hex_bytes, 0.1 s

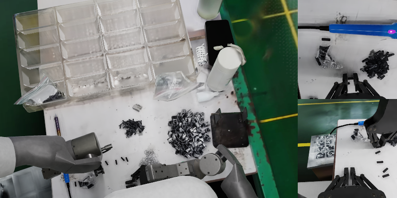R -58 1105 65, -91 38 -18, -19 0 98, 5. L -151 1105 130, 0 100 0, -33 0 94, 13. Camera 1117, 0 96 28, 100 0 0

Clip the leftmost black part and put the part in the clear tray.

83080F7F2800800800FFF7EC7DB7CC800800800F4C
